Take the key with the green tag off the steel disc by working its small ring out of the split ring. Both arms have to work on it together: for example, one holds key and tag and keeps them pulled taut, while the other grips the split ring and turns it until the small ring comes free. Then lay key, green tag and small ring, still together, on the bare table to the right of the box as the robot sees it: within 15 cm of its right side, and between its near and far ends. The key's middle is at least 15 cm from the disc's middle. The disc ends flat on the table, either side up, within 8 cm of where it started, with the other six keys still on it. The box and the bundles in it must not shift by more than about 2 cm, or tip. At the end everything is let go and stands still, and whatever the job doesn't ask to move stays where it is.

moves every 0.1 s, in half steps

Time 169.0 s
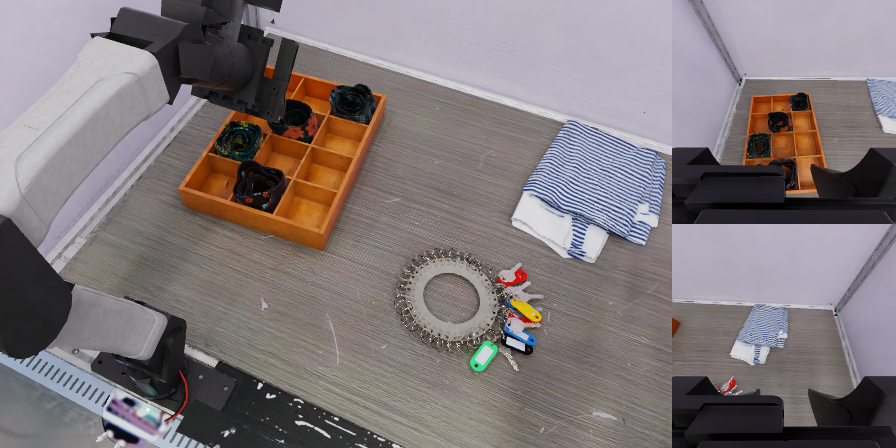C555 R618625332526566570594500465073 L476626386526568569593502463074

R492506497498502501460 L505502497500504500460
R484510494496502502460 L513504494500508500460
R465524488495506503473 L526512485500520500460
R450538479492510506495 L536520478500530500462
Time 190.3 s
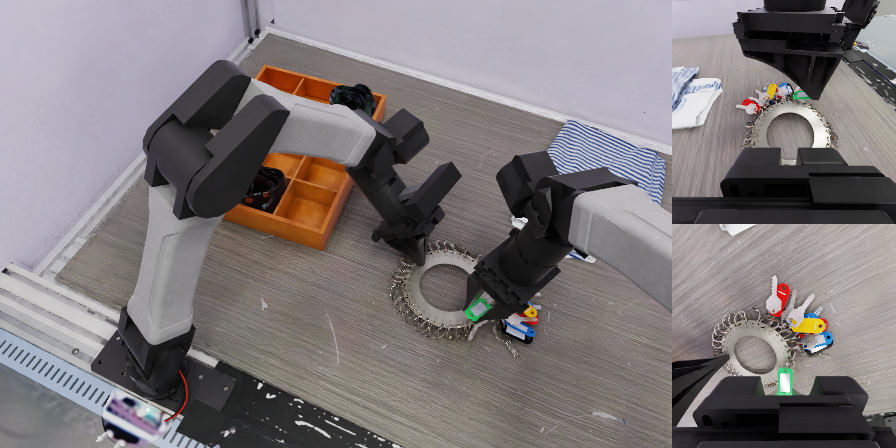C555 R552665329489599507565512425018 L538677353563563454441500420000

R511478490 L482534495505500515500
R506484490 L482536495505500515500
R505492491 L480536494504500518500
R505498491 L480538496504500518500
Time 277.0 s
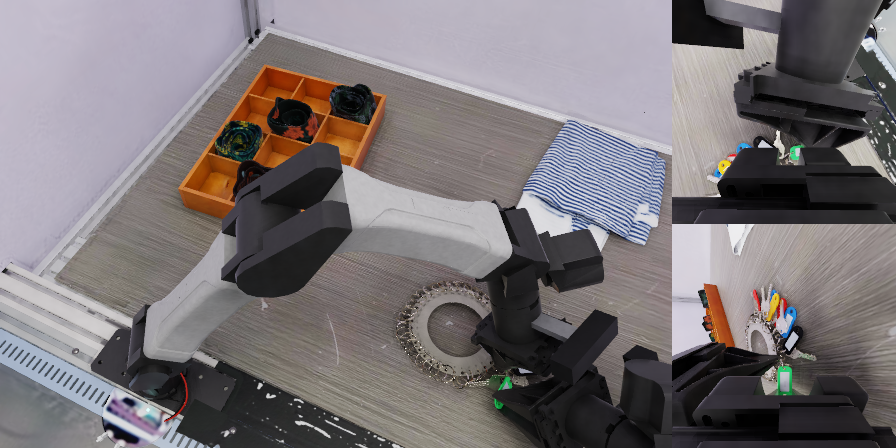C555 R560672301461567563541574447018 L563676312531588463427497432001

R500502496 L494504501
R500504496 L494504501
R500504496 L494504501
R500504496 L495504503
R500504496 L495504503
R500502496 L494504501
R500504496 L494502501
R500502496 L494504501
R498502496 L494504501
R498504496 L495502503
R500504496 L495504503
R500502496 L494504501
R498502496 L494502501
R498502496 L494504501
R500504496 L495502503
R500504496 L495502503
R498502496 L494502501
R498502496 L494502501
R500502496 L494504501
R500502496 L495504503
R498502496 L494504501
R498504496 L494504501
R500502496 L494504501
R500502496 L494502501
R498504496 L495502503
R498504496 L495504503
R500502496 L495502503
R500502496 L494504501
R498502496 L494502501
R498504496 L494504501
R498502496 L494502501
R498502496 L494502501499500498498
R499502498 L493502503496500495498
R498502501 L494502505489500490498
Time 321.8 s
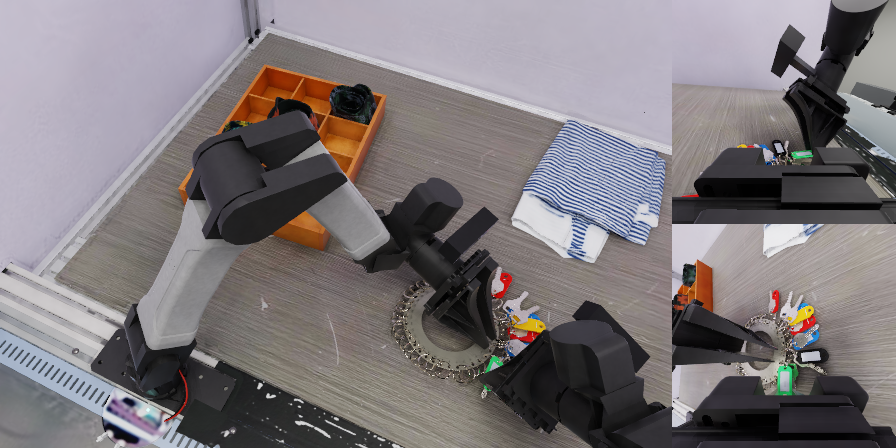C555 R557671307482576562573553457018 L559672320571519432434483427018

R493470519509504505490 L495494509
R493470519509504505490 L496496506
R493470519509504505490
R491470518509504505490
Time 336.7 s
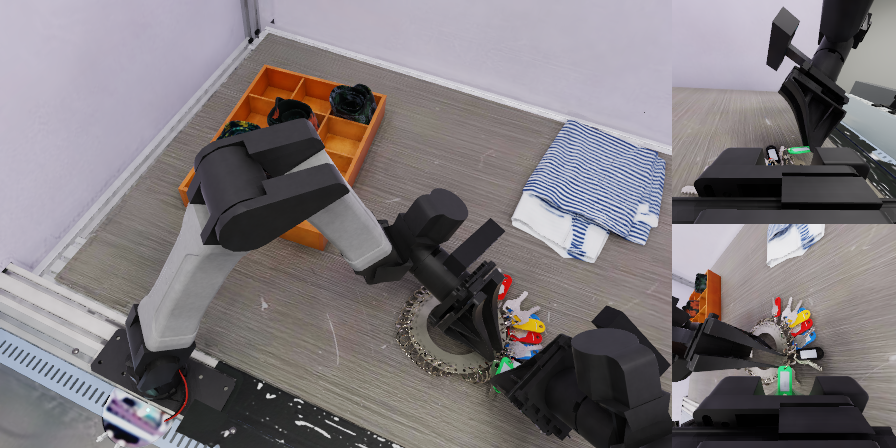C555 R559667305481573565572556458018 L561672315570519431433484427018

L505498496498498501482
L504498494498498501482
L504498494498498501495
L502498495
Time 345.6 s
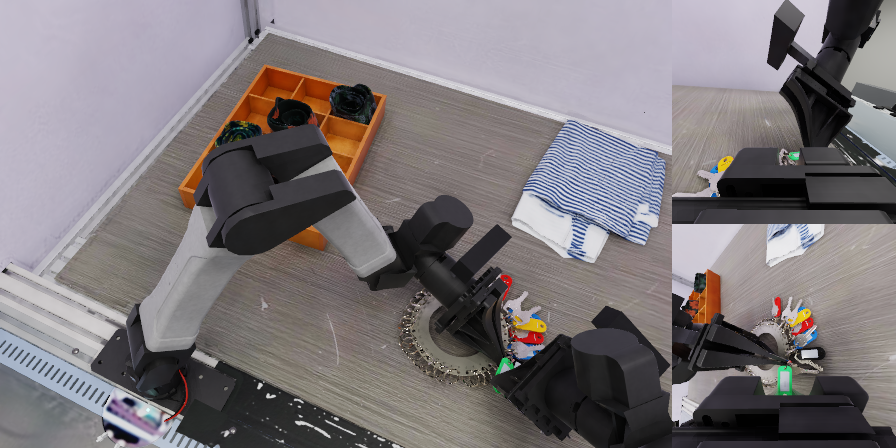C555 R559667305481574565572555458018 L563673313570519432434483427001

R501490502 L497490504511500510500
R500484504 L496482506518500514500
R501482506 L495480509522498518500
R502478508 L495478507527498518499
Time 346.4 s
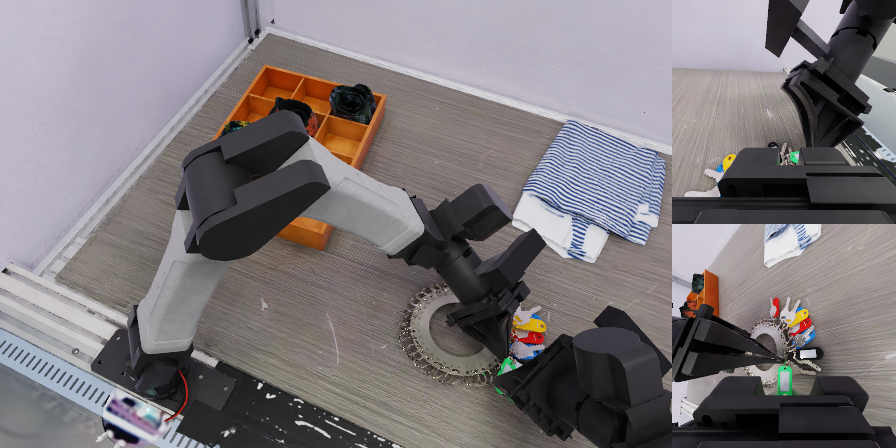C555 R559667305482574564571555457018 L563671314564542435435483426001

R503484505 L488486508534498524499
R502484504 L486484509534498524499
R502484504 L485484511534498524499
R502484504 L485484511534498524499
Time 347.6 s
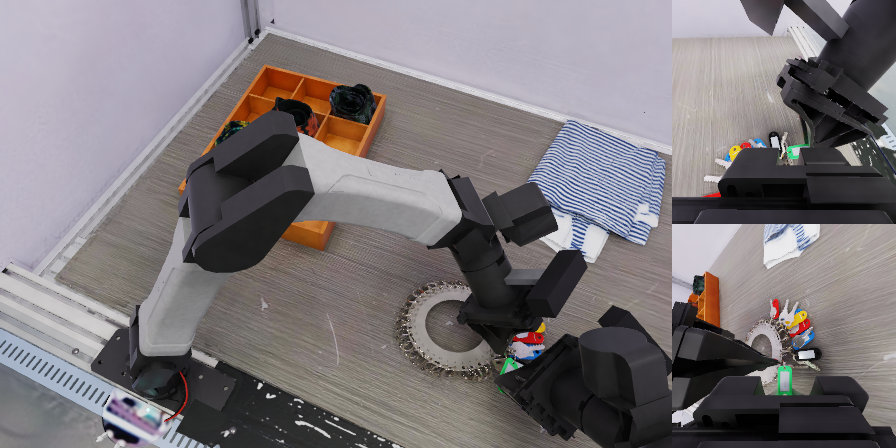C555 R560667305481574564571556456018 L562669315550571450438489422001

R502488504 L502496504
R502488504 L502496504
R502488504 L502496504
R502488504 L502496504
R502488504 L502496504
R502488504 L502496504
R500490504 L500496504
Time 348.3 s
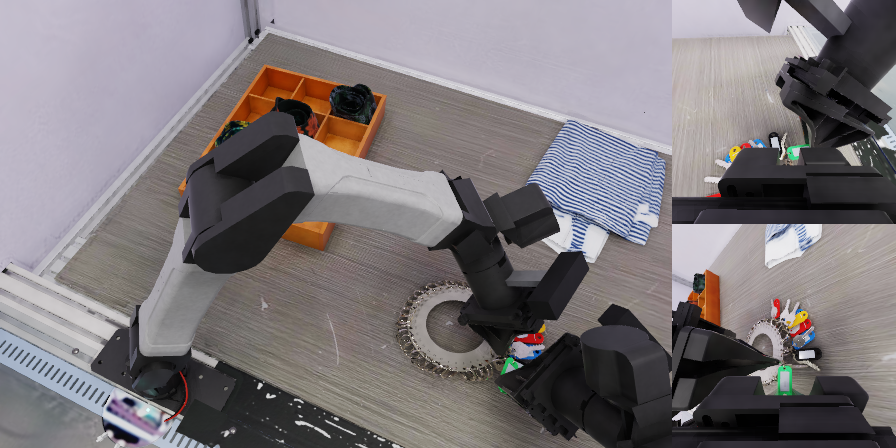C555 R560666304481574564572555457018 L562669315550571450438490422001

R500492504 L500496504
R500494504 L499498507
R500494504 L499498507
R500494504 L498498505
R500494504 L498498505
R500494504 L498498505
R500494504 L498496505
R500494504 L498498505
R500494504 L498498505
R499496503 L498498505
R499496503 L498498505
R501498502 L498498505
R501498502 L498498505502500499515
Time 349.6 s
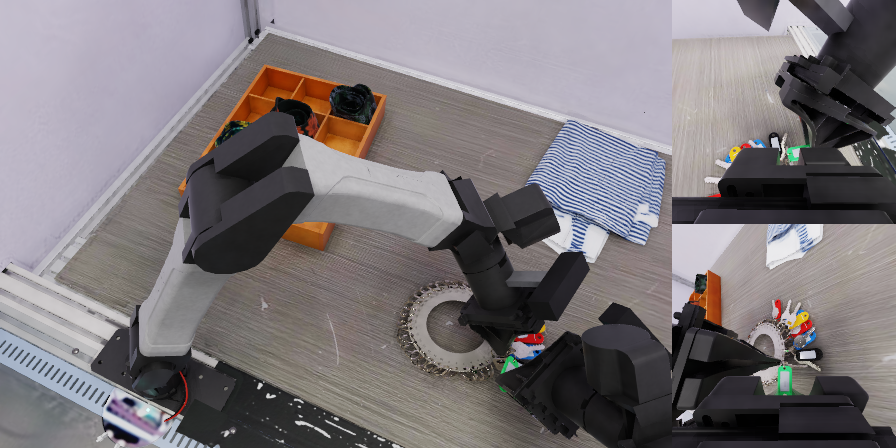C555 R560665305481574564572555458018 L562669315550571451438490422001

L499498503502500499515
L499498503502500499514
L498496496
L498494496
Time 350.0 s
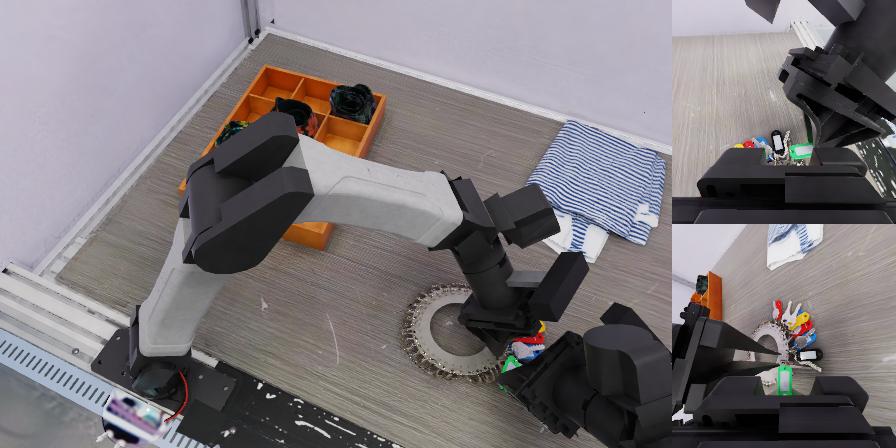C555 R560665305481574565572556458018 L562670316550573453439491421016

L499494494
L499494494
L498492492
L497494495494502496500
L496494495489504492500
L493494499482504486500
L490492498476504478500
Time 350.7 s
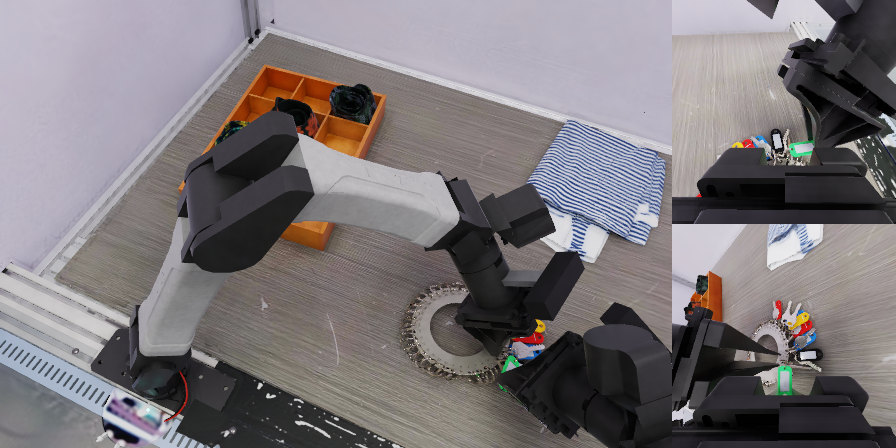C555 R560665305481574565572556458018 L561671316551571452439490421016

L493488499472504469500
L501482493469502459500
L509476487470502452500
L514470482469502448500
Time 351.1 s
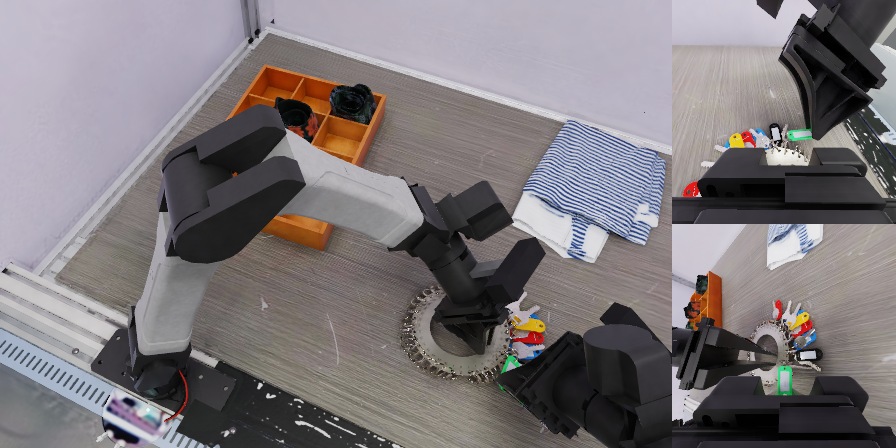C555 R560665305481574565572556458018 L557673318561559446440489421016

L516466483470502446500
L516466483469504444500
L514466482471504443500
L510466484471504445500
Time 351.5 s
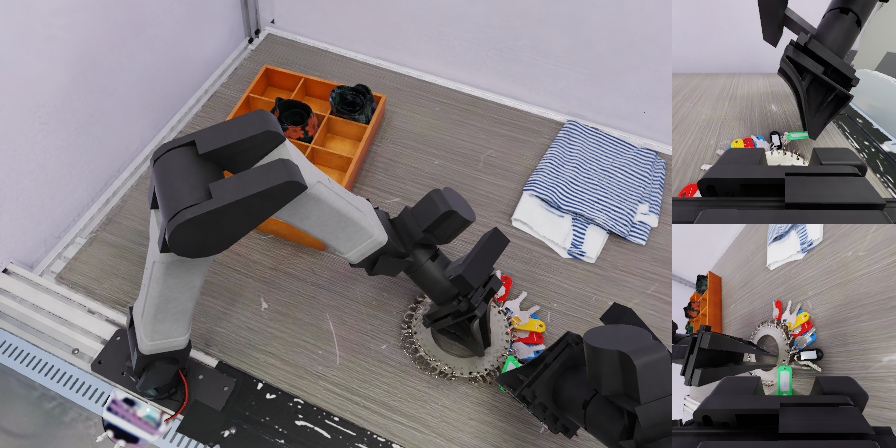C555 R560665305481574565572556458018 L558673317573537443441493420016

L508468485471504445500
L506474488475506452500
L500478487479506461500
L498472487486508471500
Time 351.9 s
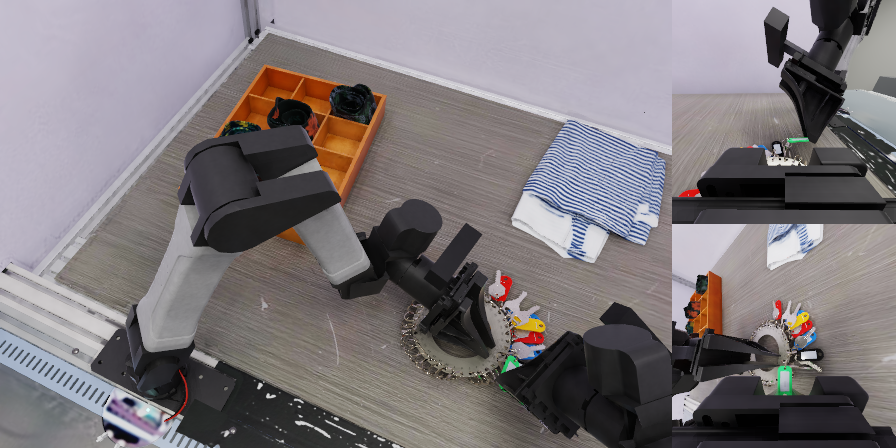C555 R560665305481574565572556458018 L559672316580516442442495418016

L496474487492508479500
L492484488496510487500
L486500489496510495500
L482510486494510501500
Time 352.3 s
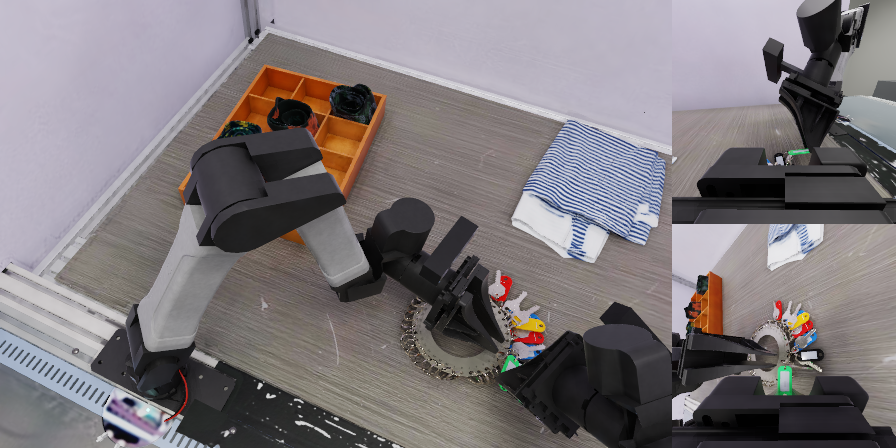C555 R560665305481574565572556458018 L561667316581509442442500419016

L483516488495508503500
L483518488495508504500
L481518489495508504500
L481520489494508505500
L481520489494508505500
L481520489495508504500
L481520489495508504500
L481520489495508504500
L481520489495508504500
L481520489495508504500
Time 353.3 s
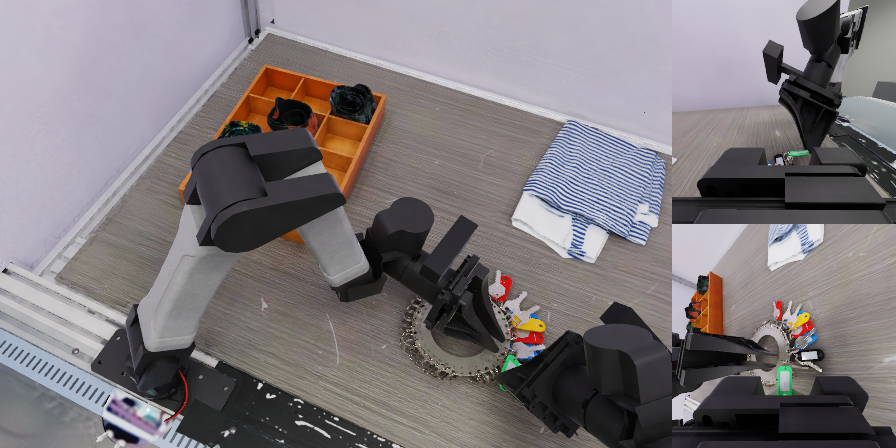C555 R560665305481573565572556458018 L561667316581508442442500419016

L481520489495508504500
L484518490495508504500
L489512492497506504500
L496504495
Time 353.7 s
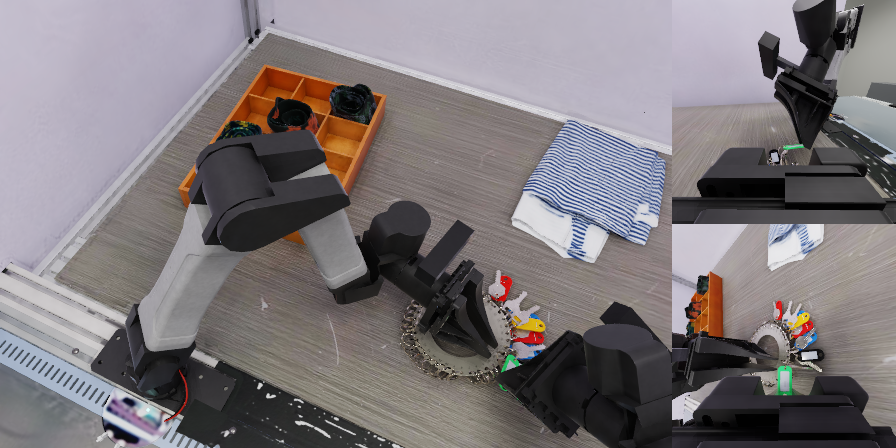C555 R560665305481573565572556458018 L559669315579509439439498421016

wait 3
L502500499
L503502501
L505504502
L510506502
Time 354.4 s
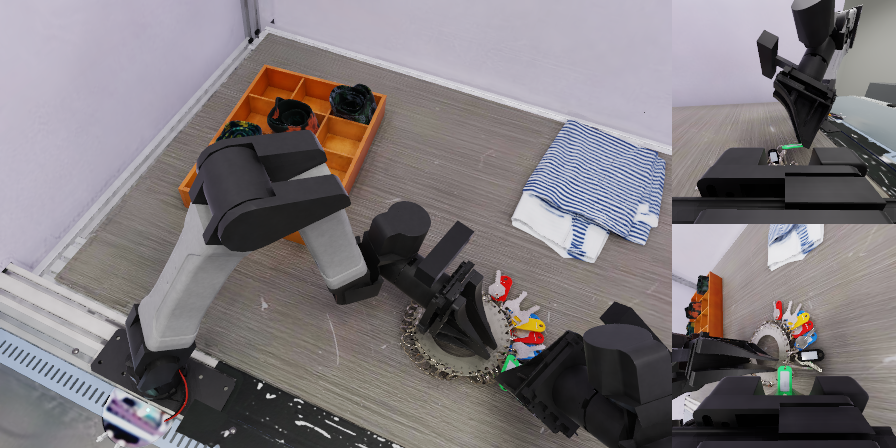C555 R560665305481573565572556458018 L559670315579509439439497421016

L512506503
L517502503
L521494501
L523490498
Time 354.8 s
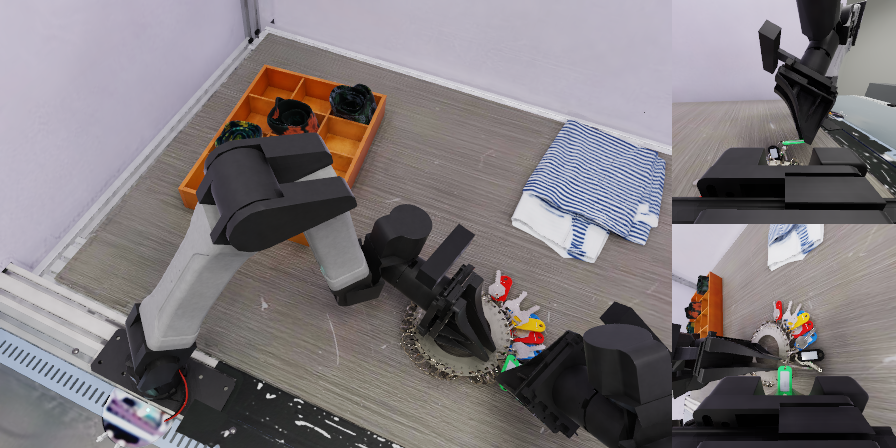C555 R560665305481573565572556458018 L559672315578509439439496421016

L523490493
L523492493
L523494491
L522494490
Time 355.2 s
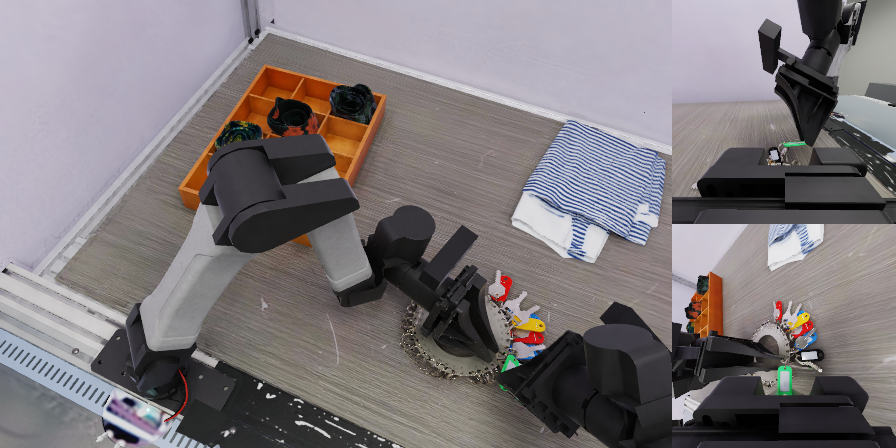C555 R560665305481573565572556458018 L560672315578509438439496421016

L520492495
L518490496
L519490498
L519490498
L516490497
L516490497
L516490497
L516490497
L516490497
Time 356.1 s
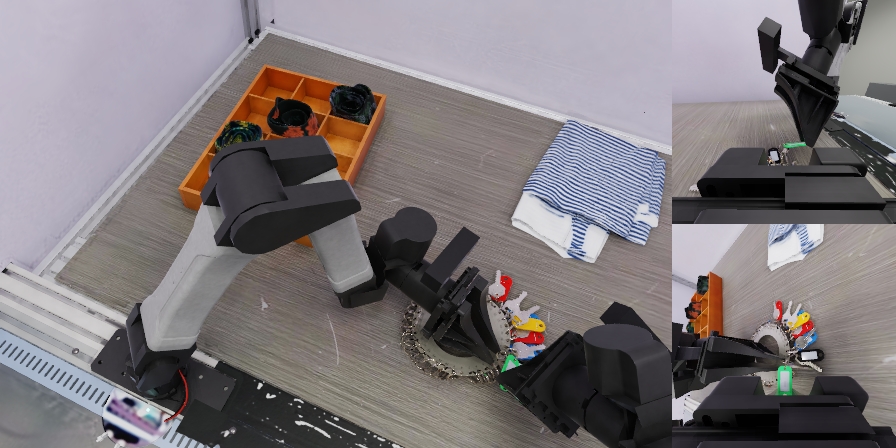C555 R560665305481573565572556458018 L560672314578509439439496421016

L516490497
L514492498
L508496498
hold
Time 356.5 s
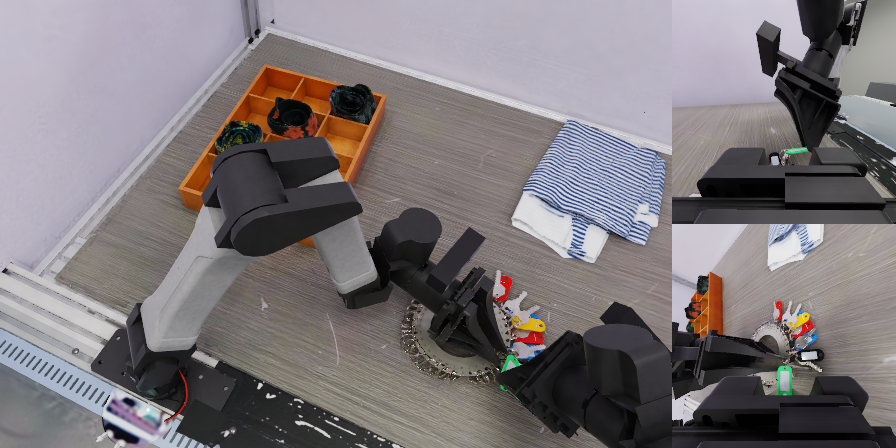C555 R560665305481574565572556458018 L562671314578509439438498421016

hold
hold
L501500502500498500484
L501500502500500500484
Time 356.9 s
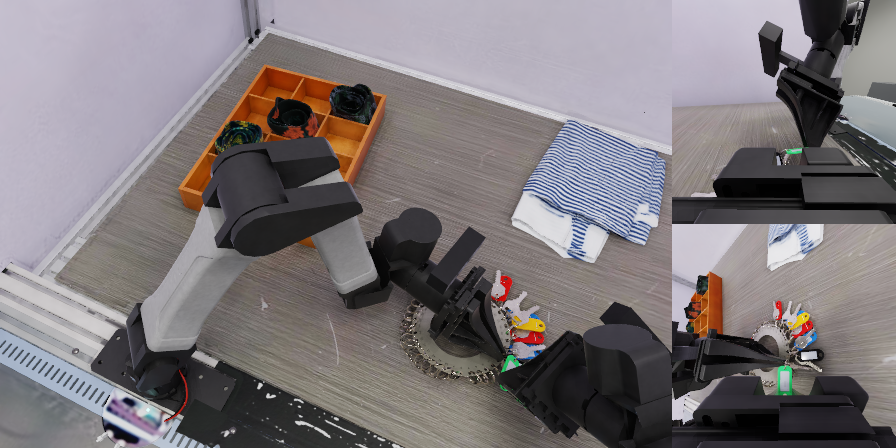C555 R560665305481574565572556458018 L563671314579509439439498420004

L501500502500500500495
L501500502
hold
L502500504
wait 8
R500502500503500501490 L499502498504500505496
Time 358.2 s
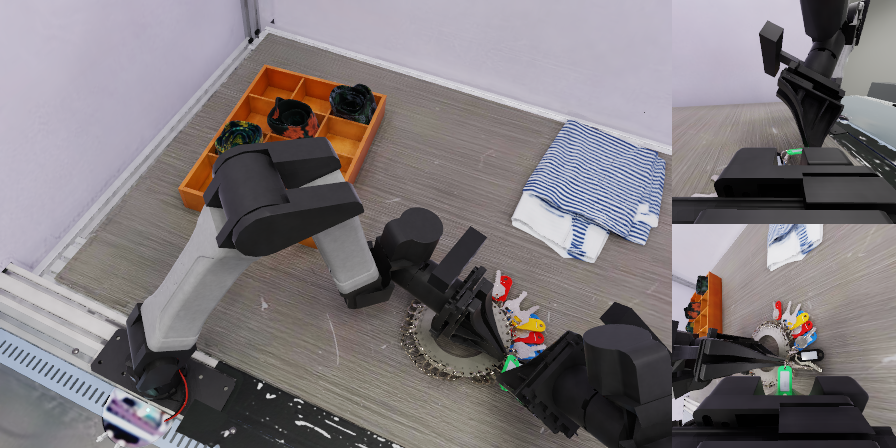C555 R560665305481574565572556458018 L563671314579509439439498421004

L499502498509500509496
R502506499504500505490 L499504503518500518496
R501504502507500505490 L497502504525498524496
R503508501510500506490 L495506504531498527496
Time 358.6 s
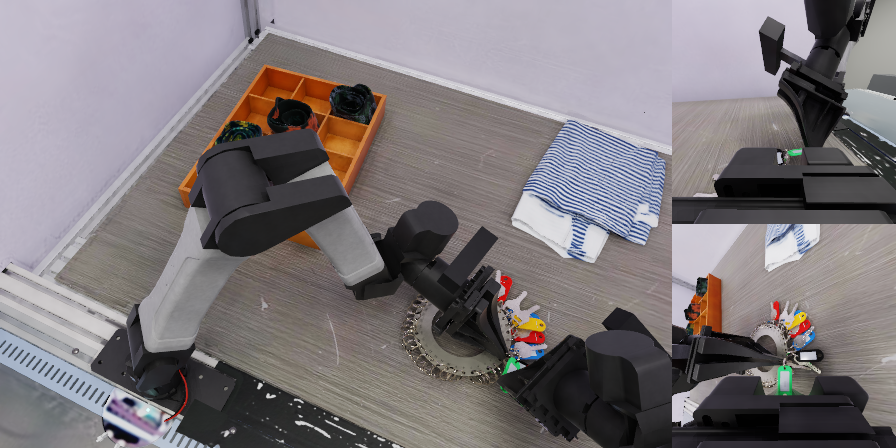C555 R561667305481573566571557458018 L564671315578516439438498421004

R501508502508500507490 L493512503534498530496
R500508500509498509490 L488516503536498534496
R499512498506498508490 L486518502539498535496
R496516495506496508490 L480520501539500535496
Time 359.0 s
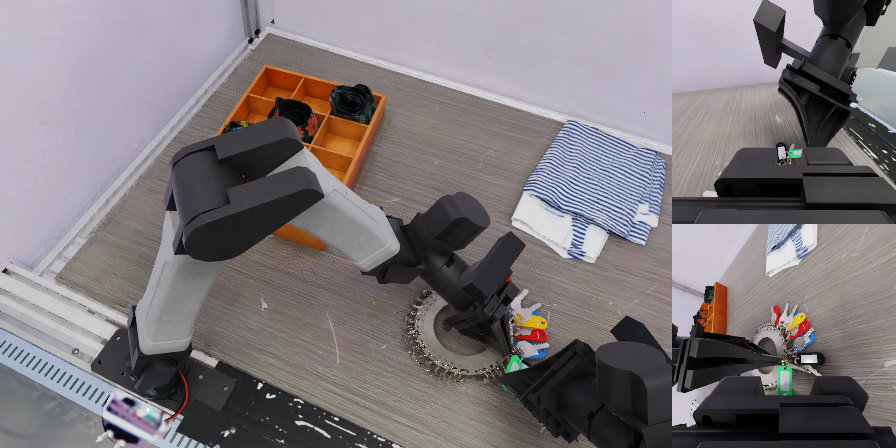C555 R562667306480568570568561459018 L565671316575535443439502421003

R493520495505494506490 L479522501538500537496
R493522495503494507490 L476522500538500537496
R492524493502492508490 L474520501538500537496
R491526491502492508490 L473520500540502537496
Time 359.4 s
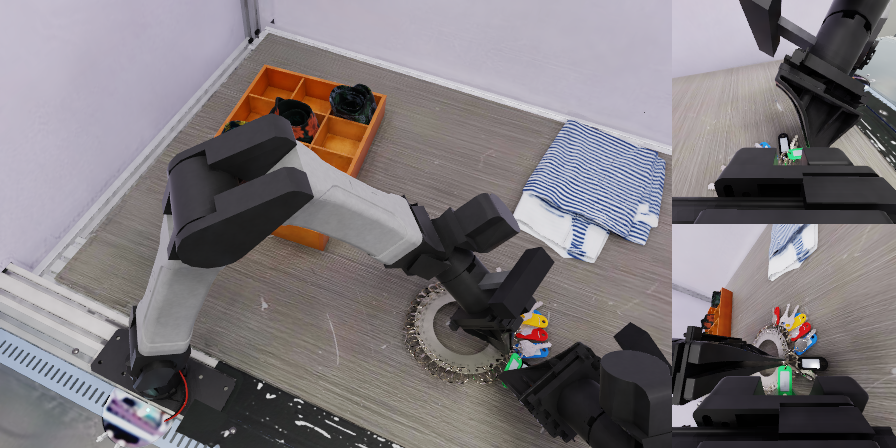C555 R562670307479563574565566462018 L565673317567557452438506421002

R490528489501492506490 L471518500540502537496
R491520495501492506490 L472516507533502531500
R493518499500494504490 L476512514527502525500
R492516506 L476514518518502518500
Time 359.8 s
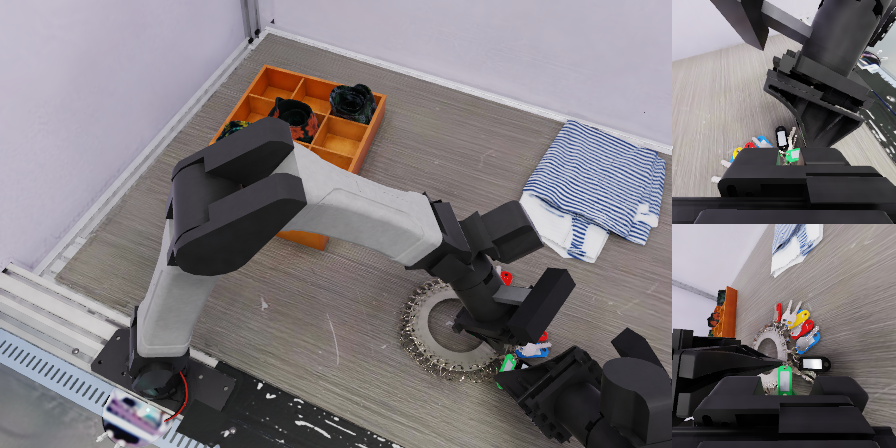C555 R561671307474560576563570466018 L563674317558571461437509423001

R491514509 L475514521513502514499
R494514505 L477514517509500509499
R495510504 L479512517506500508499
R495512504 L476512516503500507499
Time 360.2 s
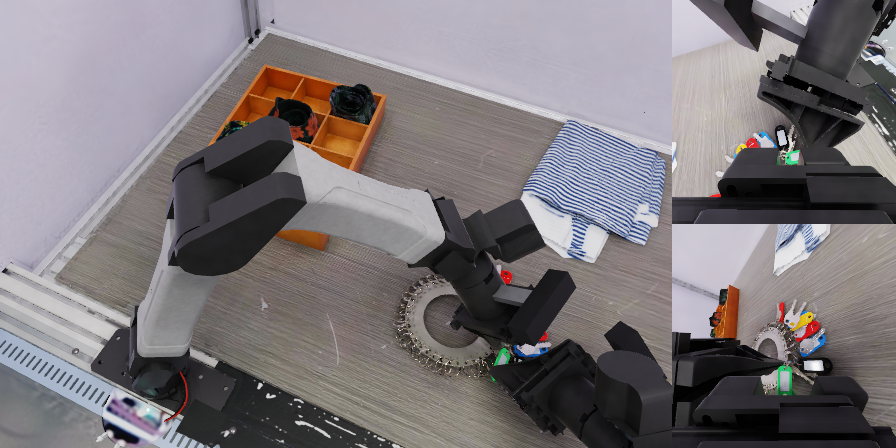C555 R560671310472559576563571468018 L563674319557574463436511424001

R495512504494500496490 L476512516502502508499
R496510506495502498490 L476510516501502506499
R498510505494502496490 L478510515501502506499
R500510500492502497490 L478510510501502506499
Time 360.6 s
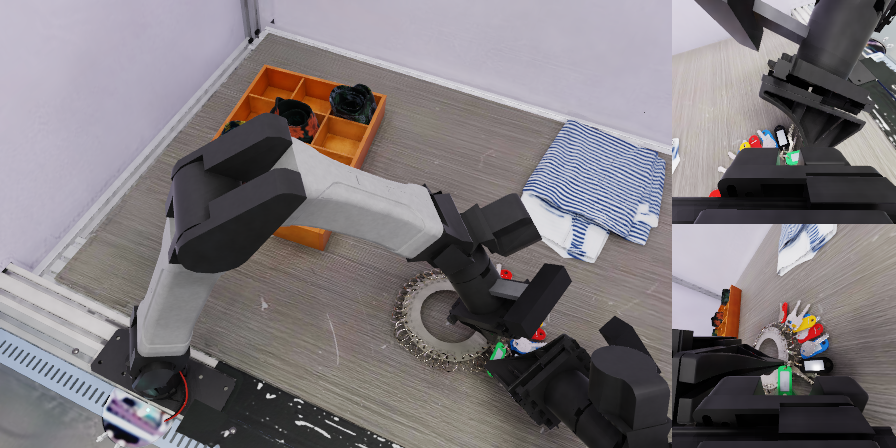C555 R559671312472558577563571469018 L562674321556574463436511424001

R501510497492502497490 L481510507501500506499
R503512492492502497490 L482510504501500506499
R504514489489502496490 L481510502501500506499
R504514489489502496490 L483510501501500506499
R504514489489502496490 L483510501501500506499
R504514489489502496490 L483510501501500506499
R504514489489502496490 L481510502501500506499
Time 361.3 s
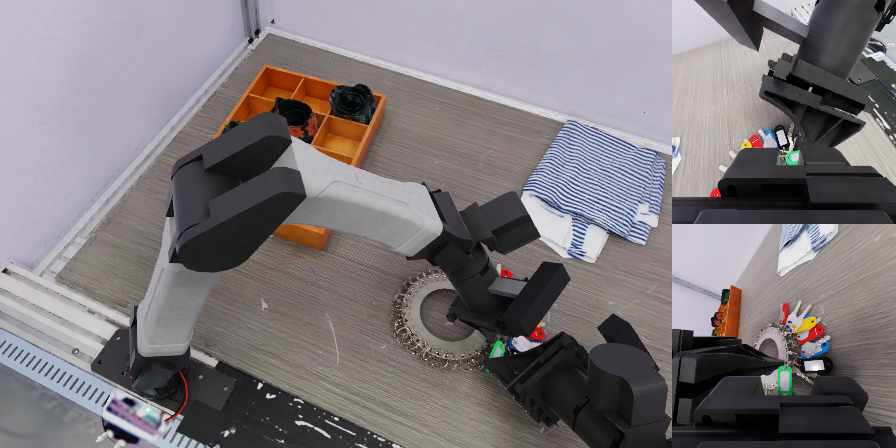C555 R559671312472558576563571469018 L561674321556574463436511424001

R504514489489502496490 L481510502501500506499
R502514490490502498490 L483510501501500506499
R502514490493502499490 L483510501501500506499
R502514490493500499490 L483510501501500506499
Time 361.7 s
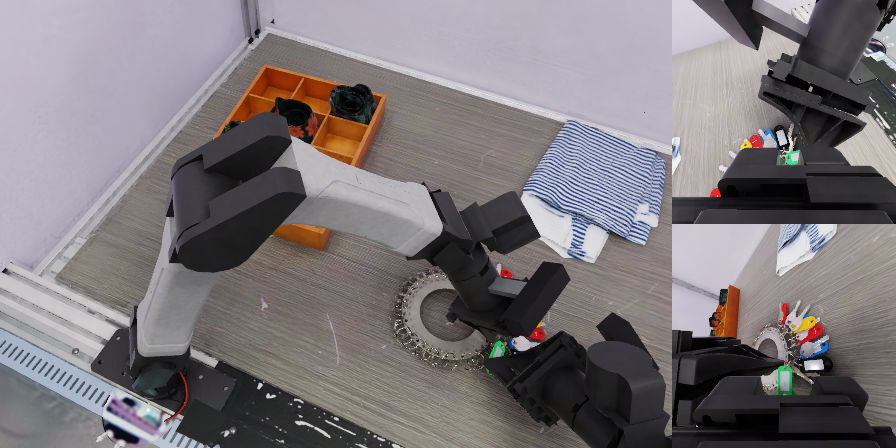C555 R559671312473559576563570468018 L561674321556574463436511424001

R502514490493500499490 L483510501501500506499
R502514490493500499490 L483510501501500506499
R502514490493500499490 L483510501501500506499
R504514489493500499490 L483510501501500506499
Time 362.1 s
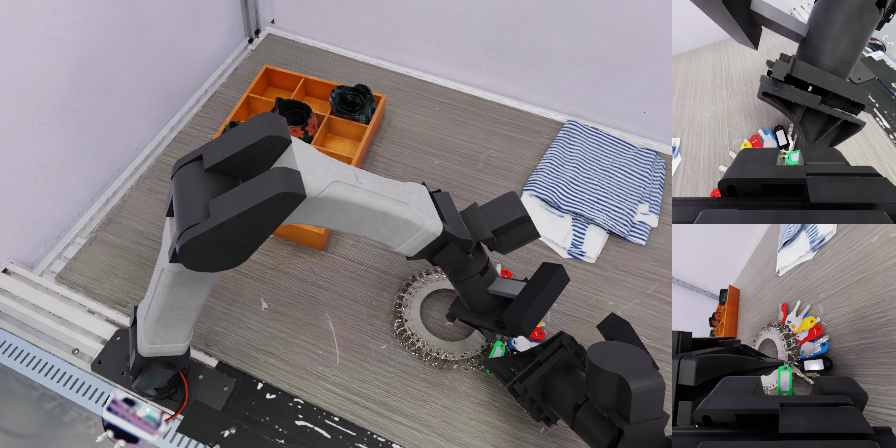C555 R559671312473559576563570468018 L561674321556574463435511424001

R504514489493500499490 L483510501501500506499
R502514490493500499490 L485510501501500506499
R502514490493500499490 L485508501501498506499
R502514490493500499490 L485508501499498507499
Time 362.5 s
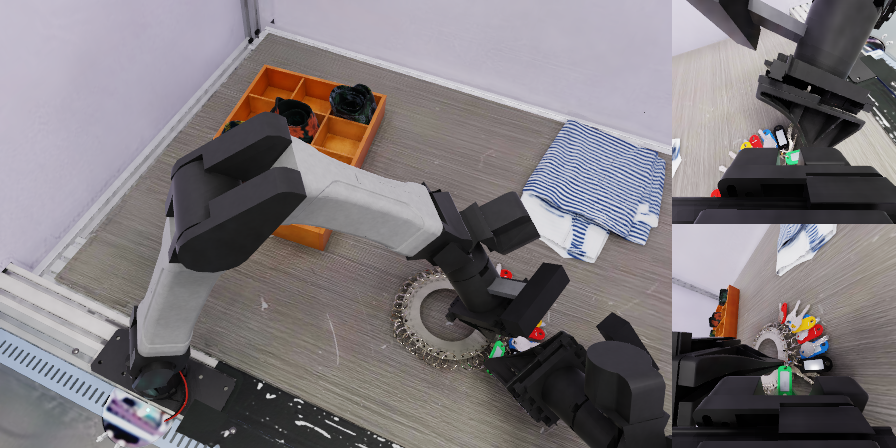C555 R559671312473559576563570468018 L561674322556574463435511425001

R502512490495500498490 L485508501499498507499
R503512492495500498490 L485508501499498507499
R503512492493500499490 L485508501499498507499
R502514490493500499490 L485510501499498507499
R503512492495500498490 L485508501499498507499
R502512490 L485508501501498506499
R504514489495500498490 L487508500
R504514489493500499490 L487508500
R504514489493500499490 L487508500
R504514489493500499490 L487508500
R502512490493500499490 L487508500500498504515
R502510490493500499490 L487506500500498504515
R502506490495500498490 L488504499498498505514
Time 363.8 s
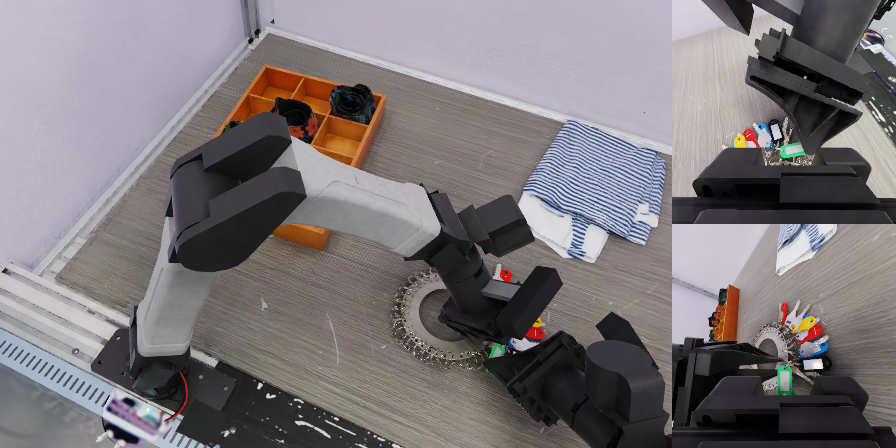C555 R558671312473560576563570467018 L558676321553577463435508424018

R502502490495500498490 L509486500
R505502491 L510482502497500490500
R505500493 L509480505496500487500
R506500495 L505480506489500477500
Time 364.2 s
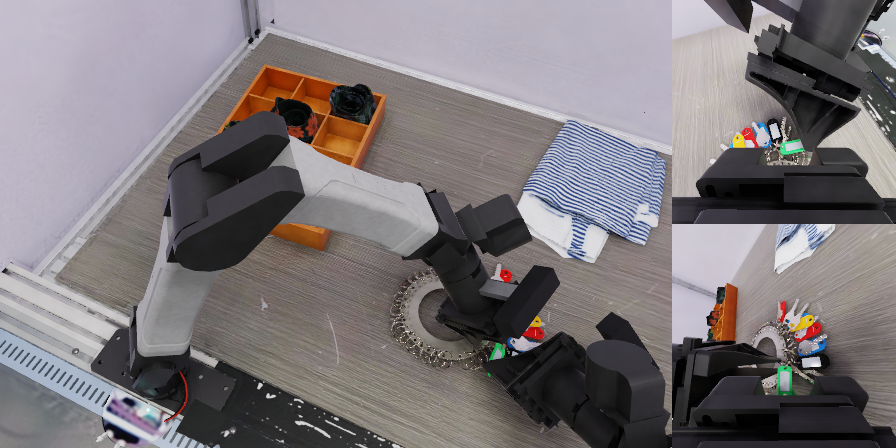C555 R559672311473562574564569466018 L557676321553576462435507424017

R506500495 L504480509484500466500
R506490504 L511480508477498460500
R509488505 L520478506473498457500
R510488506 L526478503469496457500
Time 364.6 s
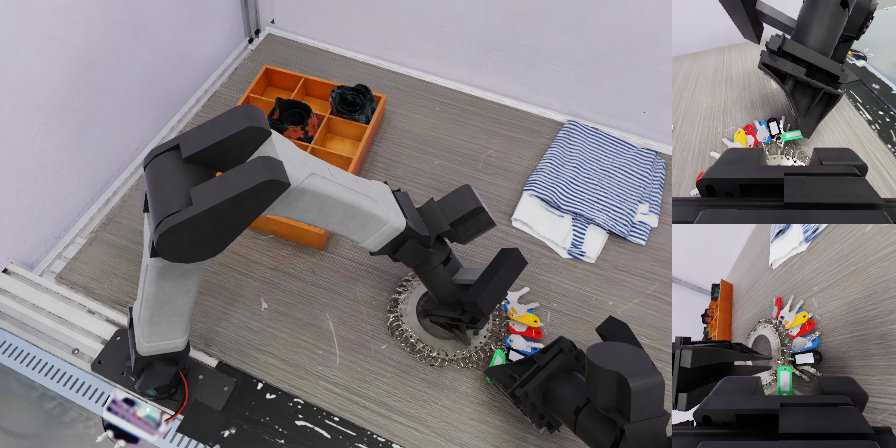C555 R559673310473563572564568464018 L554676322561565456437506422016

R510490506 L528480502467496458500
R508490507506500499490 L528480502467496458500
R508490507506500499490 L528480502468496460500
R506490508507500497490 L529480501467498458500
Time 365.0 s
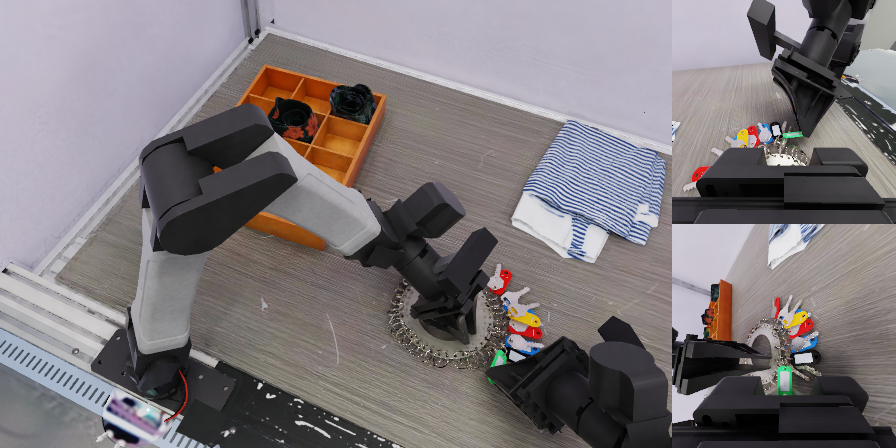C555 R559673309472564572563569464018 L554676323573545448442500419016

R506490508507500497490 L530480499465498459500
R506490508507500497490 L529480500471498463500
R506490508507500497490 L526480499477500466500
R506490508507500497490 L521482499486500476500
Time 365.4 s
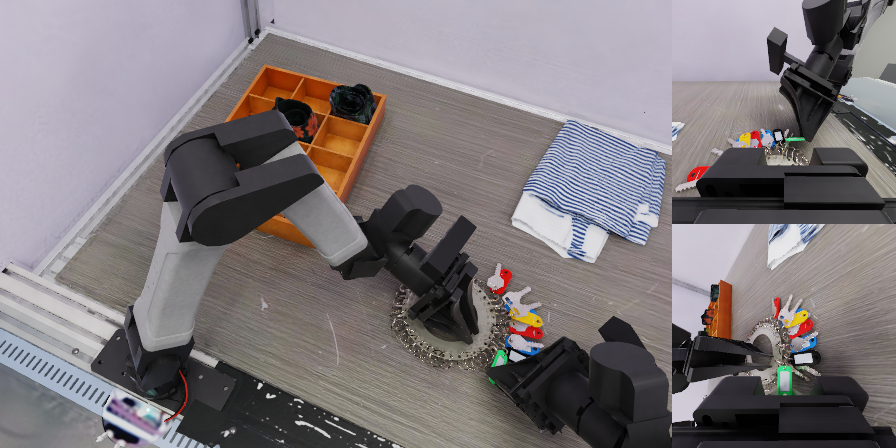C555 R559673309473564572563569464018 L555676323579527444444495418016

R504490509507500497490 L520482499493500481500
R504488509508500498490 L518482500499502485500
R504490509506500499490 L518484500502502486500
R504490509506500499490 L518484500502502486500
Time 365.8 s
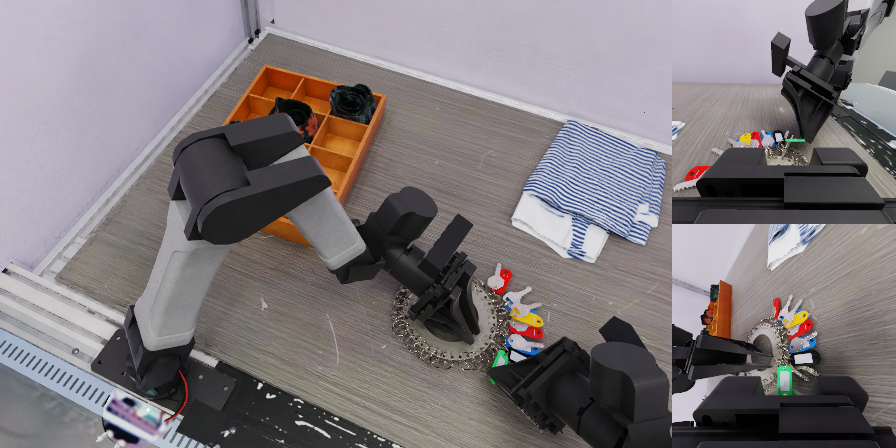C555 R560673309473564572563568464018 L555676323580524445444493417016

R503490510506500499490 L518484500502502486500
R502488508506500499490 L515484499505504487500
R502490508506500499490 L515484499505504487500
R502488508506500499490 L515484499505504487500
R500488509506500499490 L515484499505504487500
R500488509506500499490 L515484499505504487500
R502490508506500499490 L515484499505504487500
R502488508506500499490 L515484499505504487500
R500488509506500499490 L515484499505504487500
R500488509506500499490 L515484499505504487500
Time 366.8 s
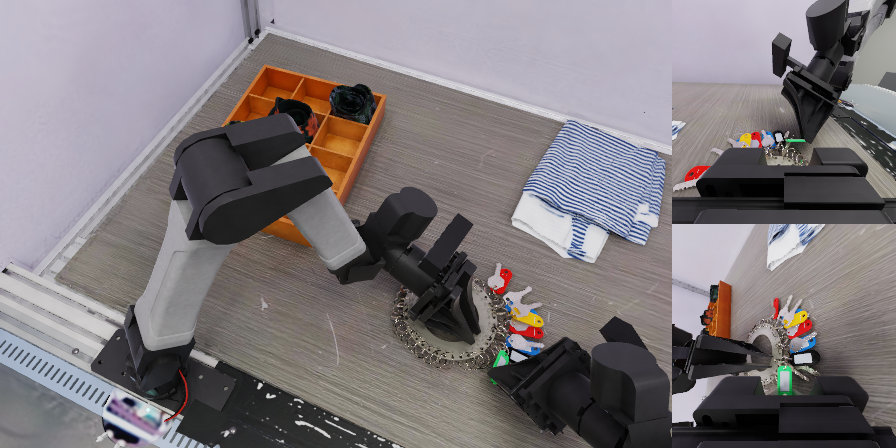C555 R560673309473564572563568463018 L556676323580524445445493417016

R500488509506500499490 L515484499505504487500
R500488509506500499490 L513484500505502487500
R500488509506500499490 L512484501504502489500
R501488511506500499490 L510484502503502492500
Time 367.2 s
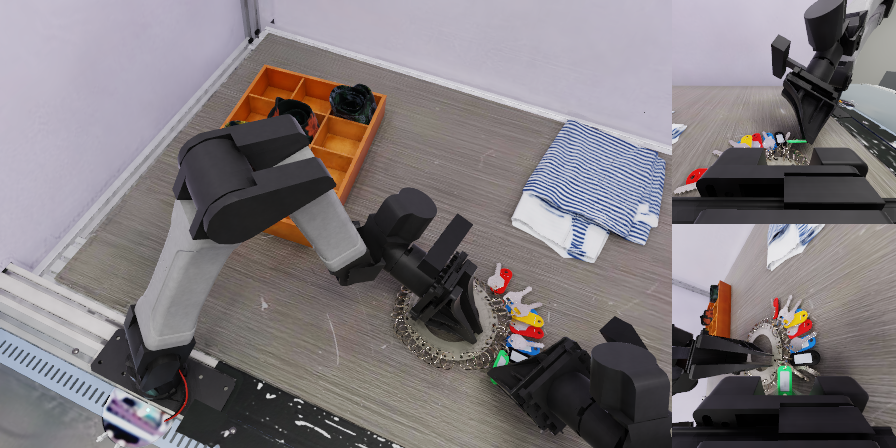C555 R560673309473564572563568463018 L556676323580522445444495417016

R501488511506500499490 L510484502503502492500
R500488509506500499490 L510486502503502492500
R500488509506500499490 L509486500503502492500
R500490509506500499490 L509486500503502492500
R503488510506500499490 L510484502503502492500
R503488510506500499490 L510484502503502492500
R500488509506500499490 L510484502503502492500
R500488509506500499490 L512484501503502492500
R500488509506500499490 L516484501503502492500
R500488509506500499490 L519486502503502492500
R500488509506500499490 L522486500503502492500
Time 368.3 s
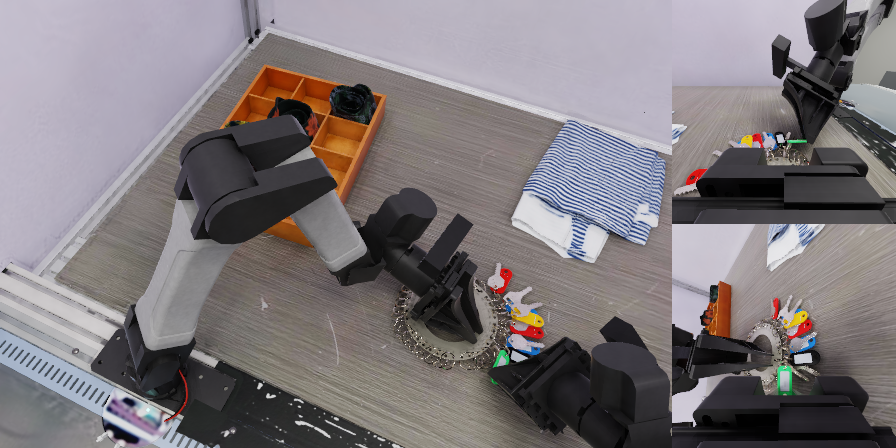C555 R560673309474564572564568463018 L557676323580522445444495417016

R500490509506500499490 L525486497503502492500
R500490509506500499490 L526486494502502495500
R500490509507498501490 L527488492502502495500
R500490509505498502490 L525488492502500495500
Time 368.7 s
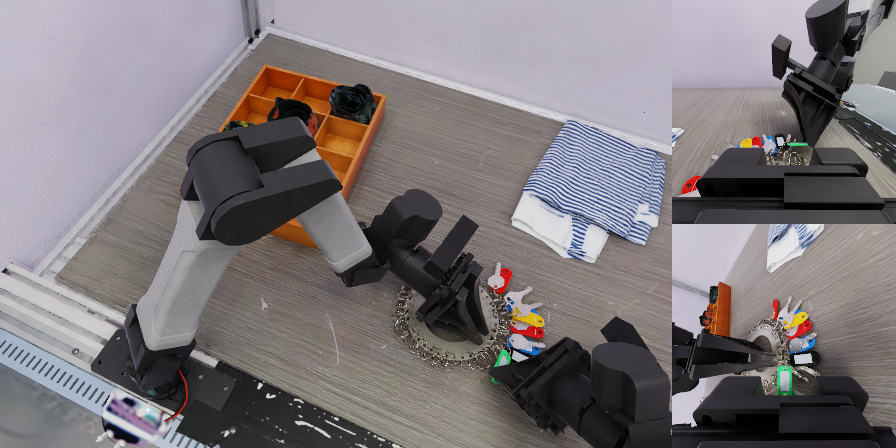C555 R561673310474564573564567463018 L559676322580521444443495418016

R497490508505498502490 L522490494
R497488508505498502490 L517488499504498494500
R495488509505498502490 L515488499504500494500
R495488507505498502490 L515488499504500494500
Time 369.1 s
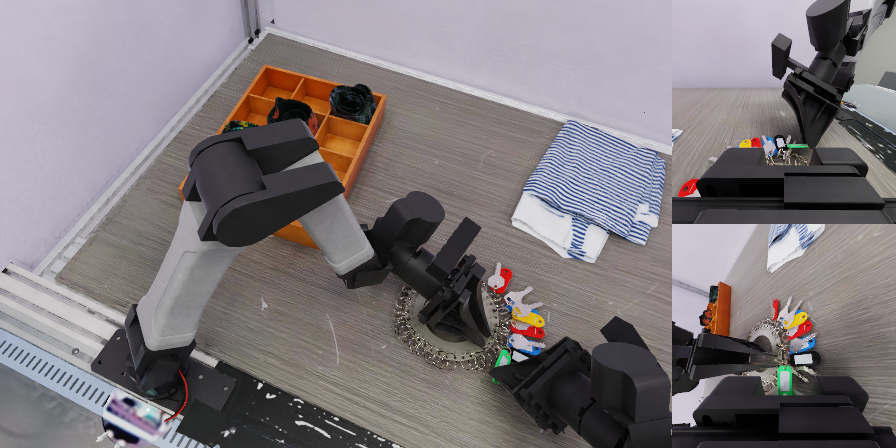C555 R561673310474564573565567464018 L559676322580521444444495418016

R495488507506498504490 L515488499502500495500
R495488507506498504490 L515488499
R495488507505498502490 L513488500504500494500
R495490507505498502490 L513488500504500494500
R495488507506498504490 L513488500504500494500
R497488508506500504490 L513488500504500494500
R495488509506498504490 L513488500504500494500
R495490507505498502490 L513488500504500494500
R495490507 L513488500504500494500
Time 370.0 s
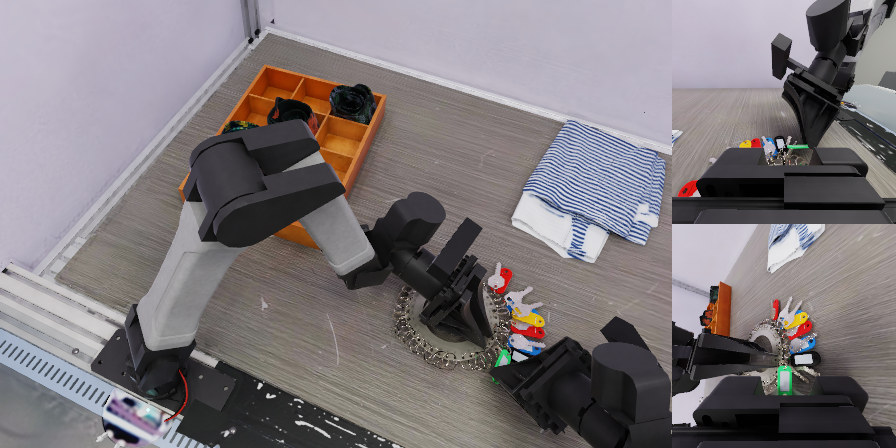C555 R561673310475564573565567464018 L560676322580521444444496417016

R495490507 L512490501
R497490508 L508494503
R496490506 L504496503
R495490507504498505490
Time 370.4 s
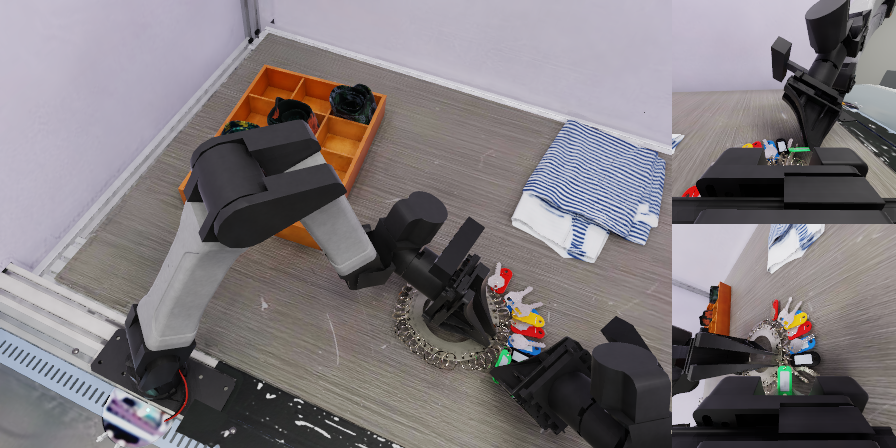C555 R561673310475564573565567464018 L561675322581520444444497417016

R495490507504498505490
R495490507504498505490
R495490507504498505490
R495490507
R495490507
R495490509505498502490
R495490507
R495490507506498504490
R495490507504498505490
R495490507504498505490 L502500499
R495490507504498505490 L503500496
R495490507506498504490 L505502496
R495490507506500504490 L505504493
R495490507 L505506491
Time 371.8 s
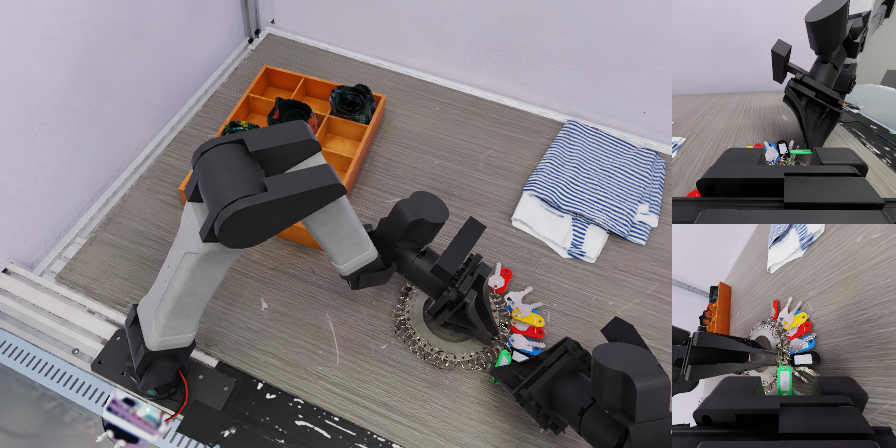C555 R561673310475564573565567464018 L562674322581520445444499417016

R495490507504498505490 L503508492
R495490507504498505490 L502508495
R495490507504498505490 L501506497
R495490507 L501506497
